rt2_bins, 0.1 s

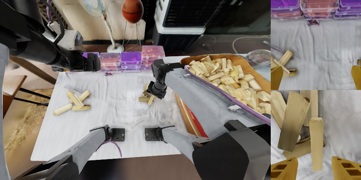R 235 -122 92, 2 0 -100, -50 -87 -1, 45. L 277 209 309, 48 1 -88, 1 -100 0, 93. Camera 54 1 554, 42 -1 -91, -1 -100 0

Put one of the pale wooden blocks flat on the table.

0 128 128 128 128 128 128 134 128 128 128 128 128 128 0
